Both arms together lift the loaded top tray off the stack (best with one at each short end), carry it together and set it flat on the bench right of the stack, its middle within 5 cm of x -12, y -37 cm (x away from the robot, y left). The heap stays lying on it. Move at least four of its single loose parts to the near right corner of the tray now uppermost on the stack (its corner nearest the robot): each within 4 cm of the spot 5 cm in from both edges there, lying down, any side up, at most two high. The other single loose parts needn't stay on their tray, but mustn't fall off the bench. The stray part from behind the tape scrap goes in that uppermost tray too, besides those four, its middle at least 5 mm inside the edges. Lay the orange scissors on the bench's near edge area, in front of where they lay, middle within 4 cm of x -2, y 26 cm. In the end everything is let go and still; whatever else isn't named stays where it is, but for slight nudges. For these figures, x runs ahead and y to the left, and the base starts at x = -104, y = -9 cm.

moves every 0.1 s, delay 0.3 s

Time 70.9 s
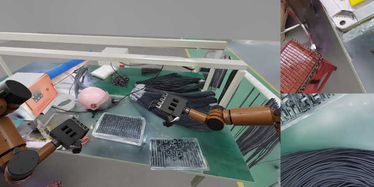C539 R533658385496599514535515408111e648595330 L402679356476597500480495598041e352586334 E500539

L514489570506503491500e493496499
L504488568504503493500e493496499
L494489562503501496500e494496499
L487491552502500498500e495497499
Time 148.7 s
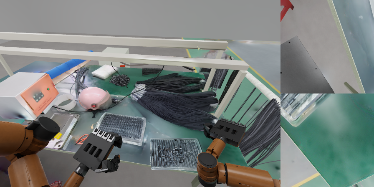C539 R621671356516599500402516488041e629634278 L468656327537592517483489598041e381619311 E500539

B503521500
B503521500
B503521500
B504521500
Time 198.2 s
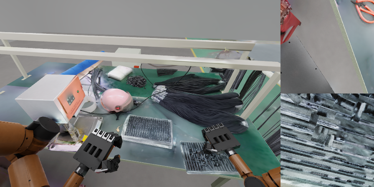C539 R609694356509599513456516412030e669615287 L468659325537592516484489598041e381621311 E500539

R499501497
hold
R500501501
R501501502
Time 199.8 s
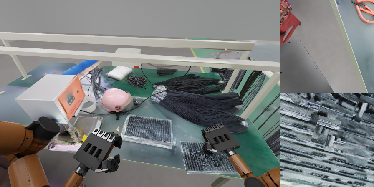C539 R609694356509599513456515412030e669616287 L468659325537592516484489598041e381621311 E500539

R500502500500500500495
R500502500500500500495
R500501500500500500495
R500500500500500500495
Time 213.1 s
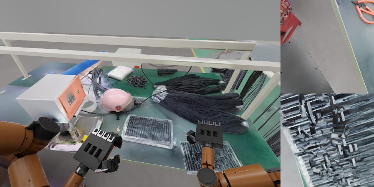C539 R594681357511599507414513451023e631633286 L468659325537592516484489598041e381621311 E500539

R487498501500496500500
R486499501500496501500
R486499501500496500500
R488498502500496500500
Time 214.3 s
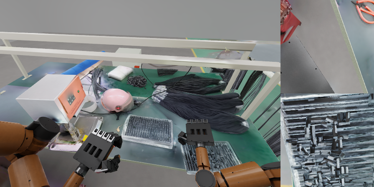C539 R577680359510599510426514434023e629632289 L468659325537592516484489598041e381621311 E500539

R486499502500496500500
R487499502500496500500
R487498501500496500500
R488499501500497500500
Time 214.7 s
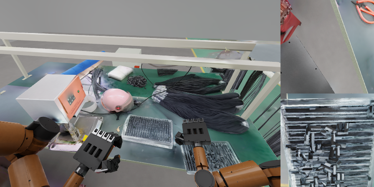C539 R571679359510599510430514430023e627632290 L468659325537592516484489598041e381621311 E500539

R487499502500497501500
R487499502500497500500
R487499501501497500500
R486500501
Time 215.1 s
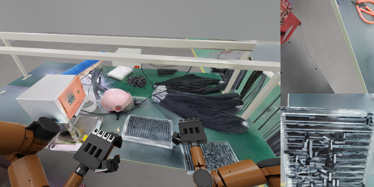C539 R565679360509599511434514426023e626632291 L468659325537592516484489598041e381621311 E500539

R487500502500498500500
R488499501500497500500
R488499501500497500500
R486500502500497500500
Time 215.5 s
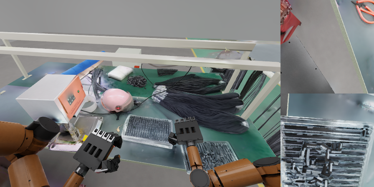C539 R560679361508599512437514423023e622631292 L468659325537592516484489598041e381621311 E500539

R486500502500497500500
R487499501500497500500
R489499501500497500500
R490500501500497500500
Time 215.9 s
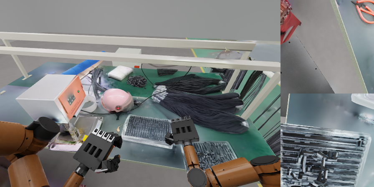C539 R554679361508599512441514421023e620631293 L468659325537592516484489598041e381621311 E500539

R493500501
R494501501
R493503501500499500500
R493504500
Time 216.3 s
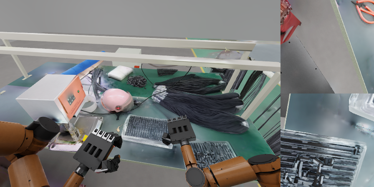C539 R549679362507599512444514418023e618630294 L468659325537592516484489598041e381621311 E500539

R494503500
R495502501500499500500
R495503501
R496503500
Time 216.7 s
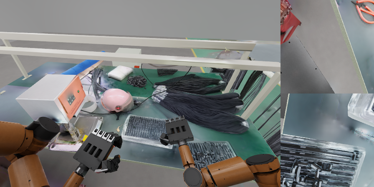C539 R546680362507599512445514418023e616630294 L468659325537592516484489598041e381621311 E500539

R496502500500499500500
R496501501
R497501501
R497502500
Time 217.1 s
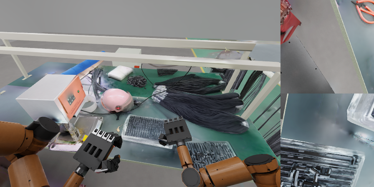C539 R544681362507599512446514417023e614630294 L468659325537592516484489598041e381621311 E500539

R497501500500499500500
R497501500
hold
R499501500
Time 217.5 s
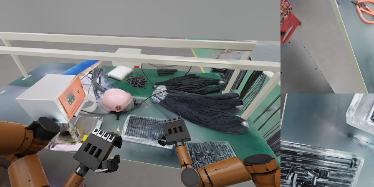C539 R543682362507599512447514416023e613630294 L468659325537592516484489598041e381621311 E500539

R500502500
R500502500
R500502500
R500503500
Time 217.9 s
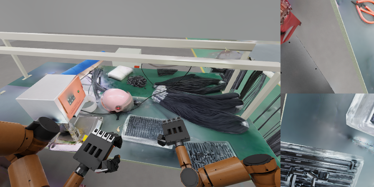C539 R542682362507599512447514416023e613630294 L468659325537592516484489598041e381621311 E500539

R500503500
R500502500e499498505
R500502500e499497505
R499501500
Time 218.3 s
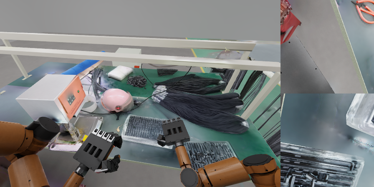C539 R542683363507599513447514416023e613630294 L468659325537592516484489598041e381621311 E500539

hold
hold
hold
hold
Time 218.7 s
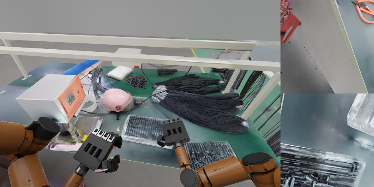C539 R542684362507599512447514416023e612630295 L468659325537592516484489598041e381621311 E500539

hold
R501500501500500500518
R501499502500500500518
R500493501500500500505
R500488500
R499475503
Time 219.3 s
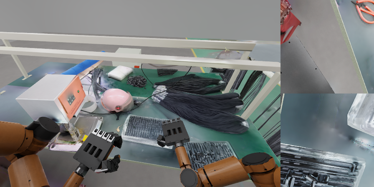C539 R542684363507599512447514416038e612630295 L468659325537592516484489598041e381621311 E500539

R498462505
R496459508
R495460511
R497477507
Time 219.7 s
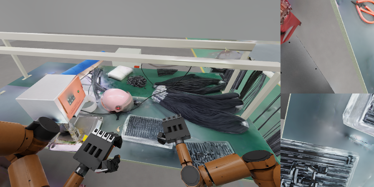C539 R542675363508599512448514416041e614629298 L468659325537592516484489598041e381621311 E500539

R499495502
hold
hold
R508500505500504501500e501501499
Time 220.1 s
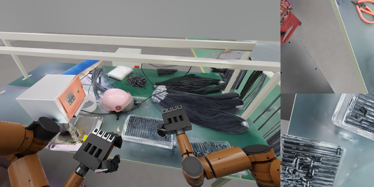C539 R541663366507599512448514416041e614626302 L468659325537592516484489598041e381621311 E500539

R529501515500514504500e500503494
R557505522500526506500e500507488
R582512519499535505500e500509483
R599521506498541504500e499510480
R607528487498543501500e499511478
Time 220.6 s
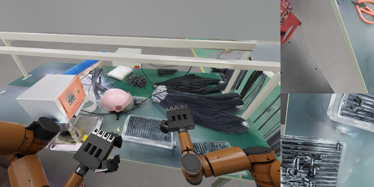C539 R551663371505599512434512426041e614627300 L468659325537592516484489598041e381621311 E500539

R603531467497541498500e500510477
R589529455496536496500e500509478
R566522456496527495500e499507482
R536512471497515496500e499504490
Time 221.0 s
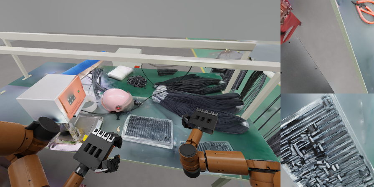C539 R596673369507600507402508480041e614632291 L468659325537592516484489598041e381621311 E500539

R512504489499505498500e500501497
R502501498
hold
hold
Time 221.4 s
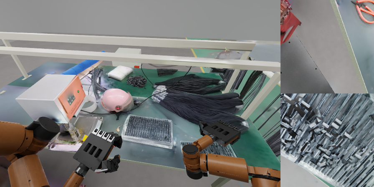C539 R619680355514599499402514514041e614634285 L468659325537592516484489598041e381621311 E500539

hold
R499501500e499500501
R496505500499500501500e497499503
R493510499497500501500e494497505
R491514497497501501500e490496507
R490515496497502501500e488495509
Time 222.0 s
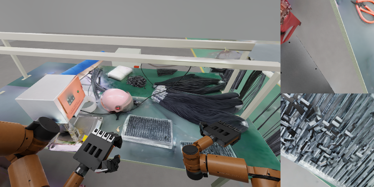C539 R619681354514599499402514514041e613634285 L468659325537592516484489598041e381621311 E500539

R491514496497503500500e486494510
R494512496499504500500e485493509
R497509496500505499500e486493509
R500506496500506499500e485492509
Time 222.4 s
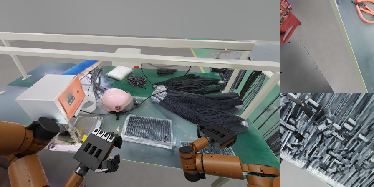C539 R616688352512599493402513516041e609632289 L468659325537592516484489598041e381621311 E500539

R503502497501506499500e487493508
R505500497502507498500e487493507
R505498498503507498500e486492507
R504497500504506499500e490494505
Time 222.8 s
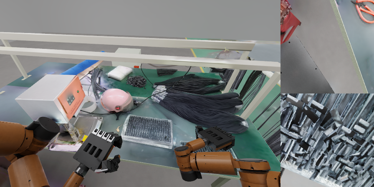C539 R615692350512599492404513524041e603629293 L468659325537592516484489598041e381621311 E500539

R503497500503505499500e492496503
R502497500e496497502
R500498501e500500501
hold
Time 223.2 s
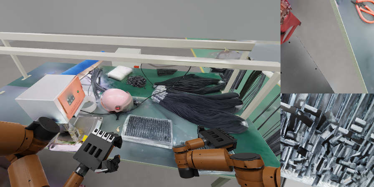C539 R617692349513599495407514535042e598626295 L468659325537592516484489598041e381621311 E500539

hold
hold
hold
R501502500
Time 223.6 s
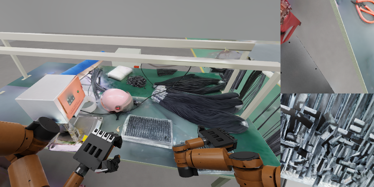C539 R617691349513599495408514536042e597626295 L468659325537592516484489598041e381621311 E500539

R501504500
R500504499
R500502499
R500502500
R500503500
